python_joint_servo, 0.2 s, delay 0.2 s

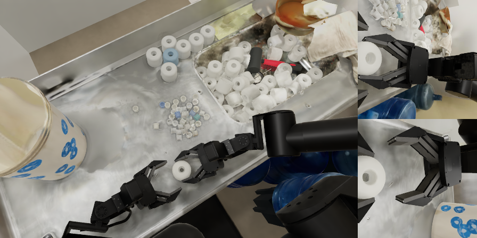R joints 0 -84 52 -129 -35 -8 19, 235 -128 162, 18 86 -47, 98 -20 0, 57. L joints 8 25 -36 -131 -3 30 -53, 234 -91 191, -2 -94 -35, -100 2 0, 79. Camera 170 -73 880, 28 -17 -94, -52 -85 0
right.servo_j([0.003, -1.469, 0.899, -2.245, -0.611, -0.136, 0.337])
right.gripper.move(0.057)
left.servo_j([0.140, 0.433, -0.629, -2.289, -0.058, 0.532, -0.922])
left.gripper.move(0.079)

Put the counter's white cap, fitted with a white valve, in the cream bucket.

right.servo_j([0.001, -1.506, 0.897, -2.270, -0.630, -0.143, 0.329])
right.gripper.move(0.072)
left.gripper.move(0.080)
